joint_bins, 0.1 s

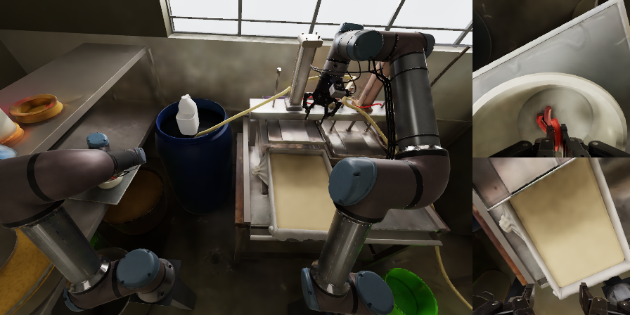R joints 90 -67 38 -45 -83 -155, 529 -212 469, -28 13 -95, -42 -91 0, 55. L joints 113 -72 114 -143 -74 -35, 445 794 74, 6 33 -94, -87 48 11, 9. Camera -128 57 934, 67 4 -74, 9 -100 2

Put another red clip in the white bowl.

128 128 128 128 128 128 161 128 128 128 128 128 128 71
